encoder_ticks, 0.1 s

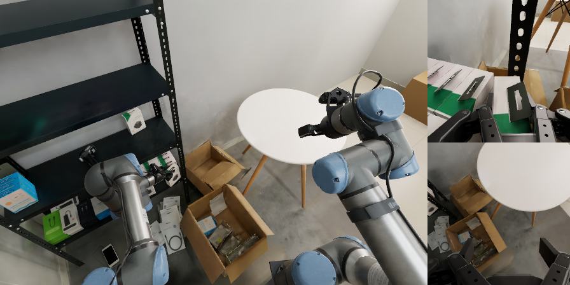R joints -73 -53 -111 -76 81 15, 376 -397 1207, 52 -1 -86, -2 -100 0, 88. L joints -70 -175 -89 39 37 37, 726 226 540, 67 -60 -43, -67 -75 1, 43. Camera -114 -15 1759, 66 -4 -75, -7 -100 -1
1218,1442,781,1188,2967,2222,88,1249,54,1035,2496,2473,2472,43

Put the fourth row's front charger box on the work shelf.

1218,1442,781,1188,2967,2222,88,1253,58,1029,2497,2471,2476,2
